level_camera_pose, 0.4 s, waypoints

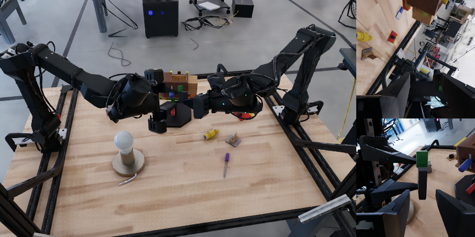R 33 487 591, -86 30 41, 51 40 76, 30. L -14 484 606, 72 31 62, -4 -87 48, 35. Camera 726, 0 69 73, 100 0 0
R508622398414530541551540576030 L497621402572531562496413548035

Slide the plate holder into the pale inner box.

R506622399414530541551539577029 L497620401573530562495413549000
